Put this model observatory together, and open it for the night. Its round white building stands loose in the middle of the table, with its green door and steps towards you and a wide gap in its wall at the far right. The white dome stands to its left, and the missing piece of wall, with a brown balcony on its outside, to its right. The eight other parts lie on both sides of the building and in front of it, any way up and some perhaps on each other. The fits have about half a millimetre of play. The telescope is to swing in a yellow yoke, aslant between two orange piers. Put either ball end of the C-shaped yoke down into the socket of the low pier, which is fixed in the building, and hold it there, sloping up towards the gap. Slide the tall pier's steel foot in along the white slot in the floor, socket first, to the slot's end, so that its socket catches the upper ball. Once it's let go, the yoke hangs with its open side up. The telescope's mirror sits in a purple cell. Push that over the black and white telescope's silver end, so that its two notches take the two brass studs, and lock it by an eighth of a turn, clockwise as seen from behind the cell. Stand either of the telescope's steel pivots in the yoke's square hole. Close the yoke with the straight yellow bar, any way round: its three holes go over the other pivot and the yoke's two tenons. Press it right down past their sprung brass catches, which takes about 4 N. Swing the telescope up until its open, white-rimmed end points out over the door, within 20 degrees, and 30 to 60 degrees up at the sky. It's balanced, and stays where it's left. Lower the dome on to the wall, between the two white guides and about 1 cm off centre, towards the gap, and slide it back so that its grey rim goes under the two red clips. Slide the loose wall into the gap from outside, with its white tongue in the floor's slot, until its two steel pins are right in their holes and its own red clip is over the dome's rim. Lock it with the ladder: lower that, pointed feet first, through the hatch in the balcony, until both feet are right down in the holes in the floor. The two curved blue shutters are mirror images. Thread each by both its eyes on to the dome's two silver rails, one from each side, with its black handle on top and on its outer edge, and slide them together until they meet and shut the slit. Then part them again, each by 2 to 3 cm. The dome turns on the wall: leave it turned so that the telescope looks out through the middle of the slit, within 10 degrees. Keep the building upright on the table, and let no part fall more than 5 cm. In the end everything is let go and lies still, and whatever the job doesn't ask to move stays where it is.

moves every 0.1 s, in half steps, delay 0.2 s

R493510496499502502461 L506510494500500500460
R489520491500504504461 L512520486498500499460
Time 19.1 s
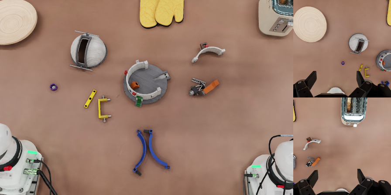C568 R642652412499600495600500492089e629604300 L383646419501600498600499497090e366602306

R475542484498510508462 L525542471497498501460
R461560476498514512477 L537558459498498499464
R459554475499514513492 L537554459498496499480
R452556467501514514500 L539556446499496497486
R448556458501516514500 L540556440499494497500
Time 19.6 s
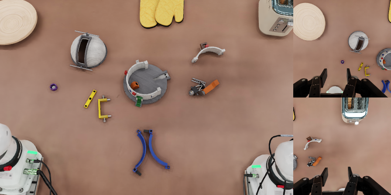C568 R640658411497600492599502489050e629604299 L385652417500600495600500497042e367602305

R444560453502518517500 L543562435502494496500
R452544455502516513500 L536550442502494496500
R452548455501516514500 L537552441502494496500
R449550456501516514500 L538556439500494496500
R443558455500518516500 L544562437500494496500
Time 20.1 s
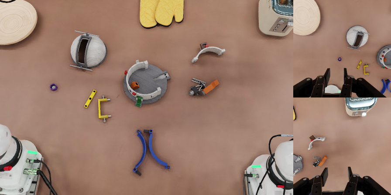C568 R633670407489599490598509480050e629603296 L392663409499600492600500498035e367602299

R453546461501514514500 L536550447502494496500
R452548460501516514500 L536552447502494496500
R450550459501518514500 L538554443500494496500
R445556456500520516500 L543560439500494496500
R453544461500516512500 L535548449502494496500
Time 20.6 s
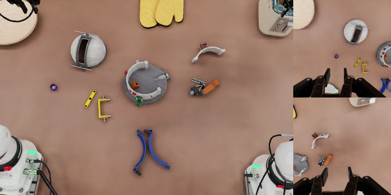C568 R626681402481598489595515472050e629603292 L398674401499599490600501499035e367601294

R452546460499516513500 L536550447502494496500
R449546460499516513500 L537552445502494496500
R445554458500518516500 L543560439500492496500
R454540463500516512500 L535548449502494496500
R454544463499516513500 L535550449502494496500
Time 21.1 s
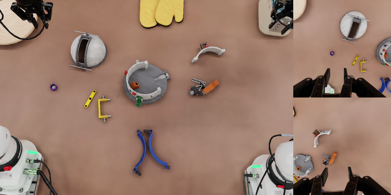C568 R619693398473595487591521464050e629602289 L405685393500599487600500501035e367601290

R451544461499518513500 L536550447500494496500
R446552461498518515500 L542558441500492496500
R456540464499516511500 L534544450502494496500
R454542463498516512500 L535548449502494496500
R451544464498518512500 L536550447502494496500
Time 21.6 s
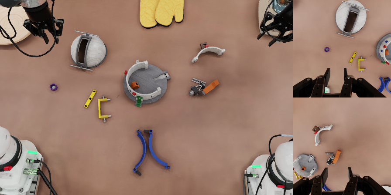C568 R612704393465593486586526456050e629602288 L411696385500599484600500502035e368601288

R447550464497520514500 L541556443500492496500
R456540469499516511500 L533544452502492496500
R456544469496516511500 L533546452502494496500
R453548469496516511500 L536550451502494496500
R448556469495518513500 L542558445500492496500
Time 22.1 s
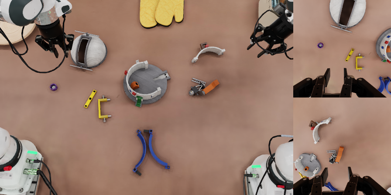C568 R605715387458590485580529448050e629602288 L418707377500598482600500504035e368602287

R458548477496514511500 L534546455500494496500
R458554477494514511500 L535550453499494497500
R457558479493514512500 L539554455499494497500
R451568477493516512500 L546564450497492496500
R460556482494512511500 L538554459497494496500
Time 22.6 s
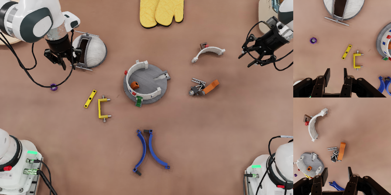C568 R598724382451586485573532440050e628602290 L424717369501598481600500505035e369602287

R461560480494510511500 L539558458496494498500
R459562480493512512500 L541562459496492498500
R454568477495512513500 L548568454496492498500
R463558480495510509500 L540556460496494498500
R467554482495508509500 L541558459496494498500
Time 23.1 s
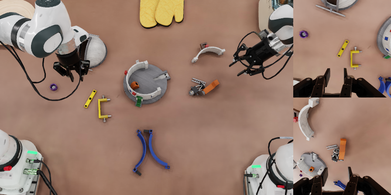C568 R591735377443581484566533432050e627603296 L430728361501598479600500507035e371602290

R468550484495510509500 L542562457496494498500
R465548485497510510500 L547566453497492496500
R473542487499508506500 L539556458496494498500
R476534489498506504500 L535550462496494498500
R482524492 L531542469496494498500
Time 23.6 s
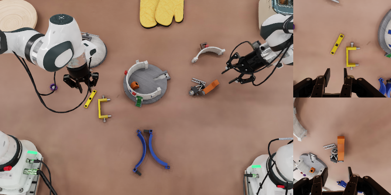C568 R585744374438577484560533427050e625605303 L437739353501597477600501508035e374602296

R484518496501504503500 L531538473497494496500
R486514497 L527534476497494496500
R488512498503504504500 L524528477499494497500
R490510497 L520522481499494497500
R492508498 L517518482499494497500
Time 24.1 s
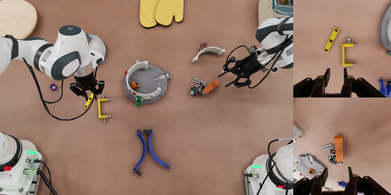C568 R583748372436575483558532425050e624606306 L441746348502597475600501509035e377603302

R494506499 L516516484
R494504499 L515516485
R494504499 L516518484
R495504497 L513516484
R496502498 L511512488
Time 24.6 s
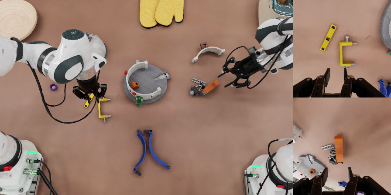C568 R582749372435575484557533425050e624607307 L443749346502597474600501510035e379603304

L508506490
L507504492
L507502495
L507502495
L506502494
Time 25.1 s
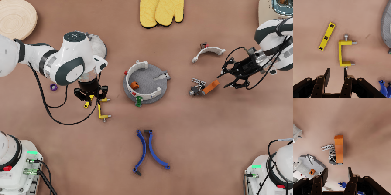C568 R582750372435575485556534425050e624607307 L444751345502596474600500510035e379604306

L503500495
hold
hold
hold
hold
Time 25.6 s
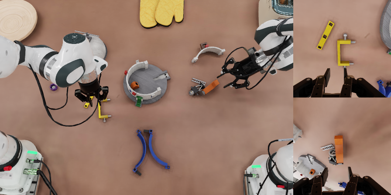C568 R581750372435575485556534425050e624607307 L445751345503597474599500512035e380604306

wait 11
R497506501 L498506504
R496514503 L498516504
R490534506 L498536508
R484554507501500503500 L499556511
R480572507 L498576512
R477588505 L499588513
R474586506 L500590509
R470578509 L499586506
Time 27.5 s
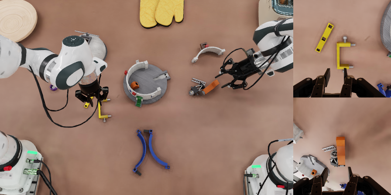C568 R580753373434574488555537425050e623608310 L445755346505597476599498513035e381605308

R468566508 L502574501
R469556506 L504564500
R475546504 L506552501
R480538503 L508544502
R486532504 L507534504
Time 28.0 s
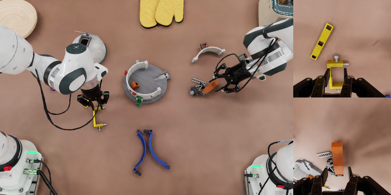C568 R575762372434574487555536425050e620612318 L444766345505597475599498513035e385608319

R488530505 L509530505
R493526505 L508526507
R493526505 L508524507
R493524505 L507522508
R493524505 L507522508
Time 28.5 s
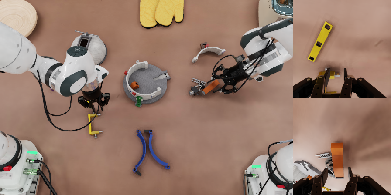C568 R574764372434574487555536425050e619613320 L444768344505597475599498513035e386610321

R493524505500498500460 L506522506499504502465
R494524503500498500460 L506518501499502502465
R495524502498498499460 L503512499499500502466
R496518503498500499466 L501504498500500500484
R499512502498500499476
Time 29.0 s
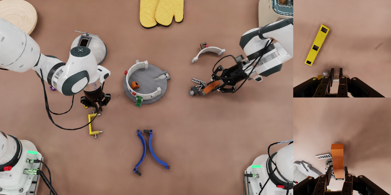C568 R573765373434574487555536425034e619614321 L445771346504597475599499512016e387611324

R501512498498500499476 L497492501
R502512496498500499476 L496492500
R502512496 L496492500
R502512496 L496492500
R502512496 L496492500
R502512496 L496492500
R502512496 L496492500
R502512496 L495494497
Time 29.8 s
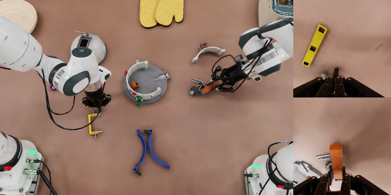C568 R573765373434574487555537425024e619614322 L445772345504597474599499512000e388612326

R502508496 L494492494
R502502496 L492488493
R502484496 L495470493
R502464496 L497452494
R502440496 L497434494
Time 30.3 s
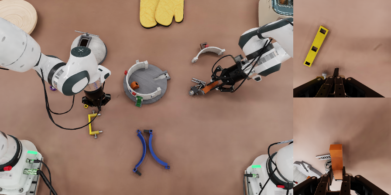C568 R573765373434574487555537425024e619614321 L445771346504597476599499512000e387611324

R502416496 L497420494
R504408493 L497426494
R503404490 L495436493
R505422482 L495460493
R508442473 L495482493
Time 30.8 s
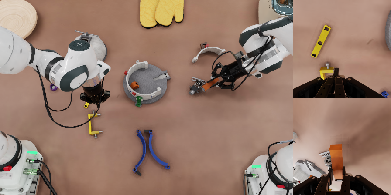C568 R572761376434574487556536425024e619612319 L445760346502597477599500511000e384607315

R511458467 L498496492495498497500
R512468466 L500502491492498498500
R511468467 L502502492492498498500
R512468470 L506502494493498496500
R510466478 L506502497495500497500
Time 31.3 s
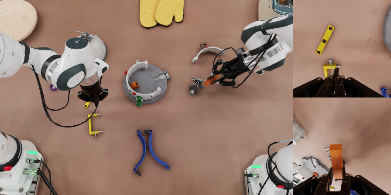C568 R571756376434574488555537425024e620610314 L444756346502597478599501511000e381605309

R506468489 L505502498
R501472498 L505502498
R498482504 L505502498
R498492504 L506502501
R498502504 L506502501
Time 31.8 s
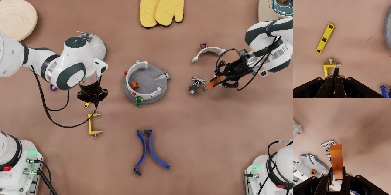C568 R573752372434574486555535425024e621608310 L444756345503597476599500512000e381605309

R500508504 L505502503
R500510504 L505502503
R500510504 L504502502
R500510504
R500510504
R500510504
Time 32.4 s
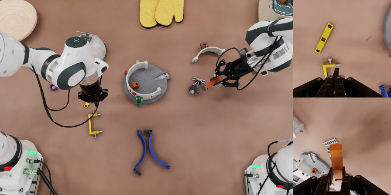C568 R573751372434574486555536425024e621607309 L445756345503597475599500512000e381605310

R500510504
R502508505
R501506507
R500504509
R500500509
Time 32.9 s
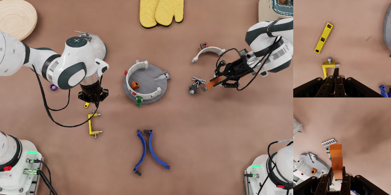C568 R573752372434574486555535425024e621608309 L445756345503597475599500512000e382605310

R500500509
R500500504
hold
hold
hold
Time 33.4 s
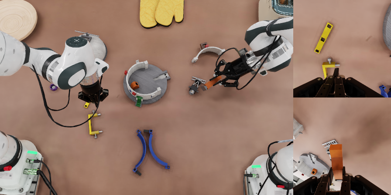C568 R573752373434574486555535425024e621608310 L445756345503597475599500512000e382605310

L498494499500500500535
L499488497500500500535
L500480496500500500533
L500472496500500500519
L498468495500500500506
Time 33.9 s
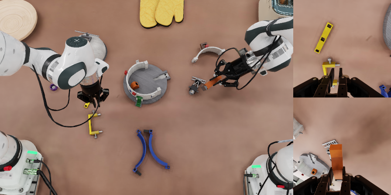C568 R573752373434574486556536425024e621608310 L445756345503597474599500511022e381605310

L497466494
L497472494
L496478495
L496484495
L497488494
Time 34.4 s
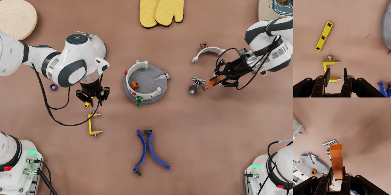C568 R573752373434574486556536425024e621608310 L445753345503596473599500511035e381605309

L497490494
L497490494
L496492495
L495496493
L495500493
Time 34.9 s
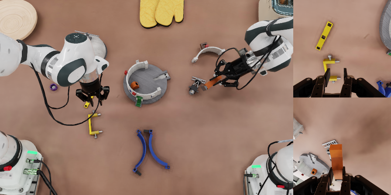C568 R573752373434574486556536425024e621608310 L445752345503596473599500511035e380604307

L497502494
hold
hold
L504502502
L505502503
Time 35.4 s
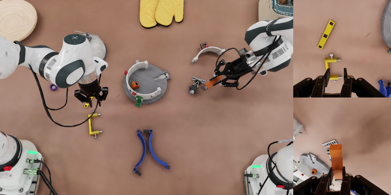C568 R573752373434574486556536425024e621608310 L444751344503597474599500511035e380604305

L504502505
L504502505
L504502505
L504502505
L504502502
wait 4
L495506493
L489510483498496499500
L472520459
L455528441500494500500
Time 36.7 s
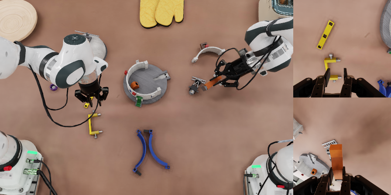C568 R573752373434574486556536425024e621608310 L445751344503597475599500511035e380604305

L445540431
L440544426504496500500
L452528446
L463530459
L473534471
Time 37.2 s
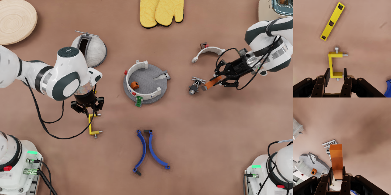C568 R573752373434574486556536425024e621608310 L439759333505596472599499516035e380604304

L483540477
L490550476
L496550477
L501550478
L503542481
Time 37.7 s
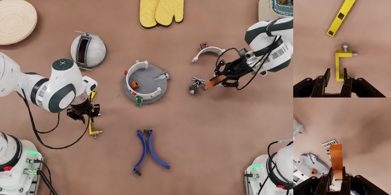C568 R573752373434574486556536425024e621608310 L435765329505597476599499517035e382604305

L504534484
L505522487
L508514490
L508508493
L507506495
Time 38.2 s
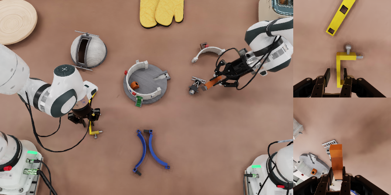C568 R573752373434574486556536425024e621608310 L435771327505597475598499517035e385606311

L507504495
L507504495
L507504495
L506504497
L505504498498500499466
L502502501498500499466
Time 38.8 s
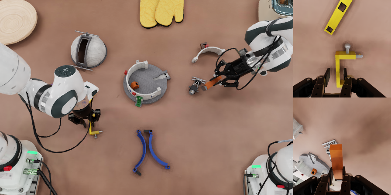C568 R573752373434574486556536425024e621608310 L435771326505597475599499516035e386607312

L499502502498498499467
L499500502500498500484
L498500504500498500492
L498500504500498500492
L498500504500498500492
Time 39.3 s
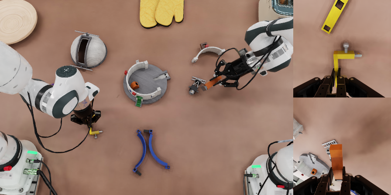C568 R573752373434574486556536425024e621608310 L436772326505597474599499516009e386607313

hold
hold
hold
hold
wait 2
L499494497
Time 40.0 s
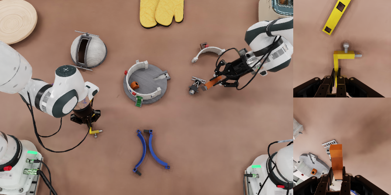C568 R573752373434574486556536425024e621608310 L436772326505597474599499517009e386607313

L499490497
L499470497
L498450499
L497426501
L495408504
L492406507
L488414505
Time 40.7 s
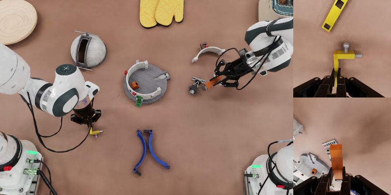C568 R573752373434574486556536425024e621608310 L437770325506596473598499517009e385606311

L486438501
L483460498
L481478494
L482486492
L482486492
